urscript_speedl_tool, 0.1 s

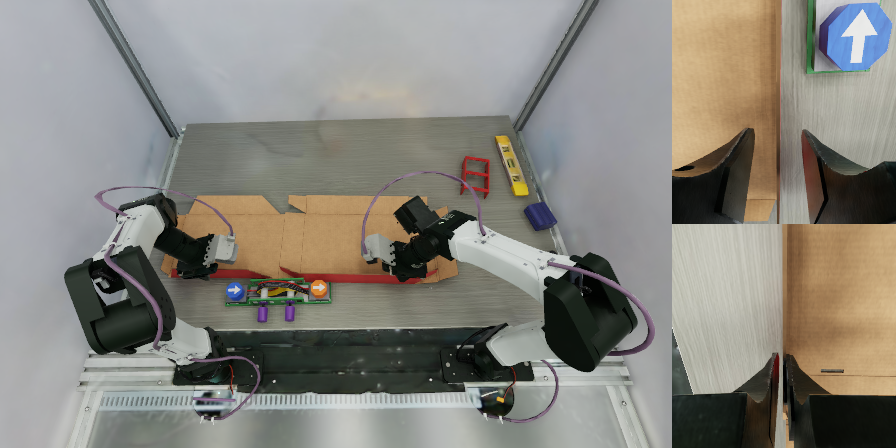R 147 799 315, -42 91 -1, 2 3 100, 2. L -328 798 333, 42 91 -3, -2 -2 -100, 39. Camera 853, -1 87 50, 100 2 0

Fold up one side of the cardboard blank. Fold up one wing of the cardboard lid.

speedl(in_tool([0.000, 0.000, 0.000, 0.00, 0.00, 0.00]), a=5) # right
rq_move(255) # right
speedl(in_tool([0.107, -0.015, -0.187, 0.02, 0.01, 0.01]), a=5) # left
rq_move(144) # left
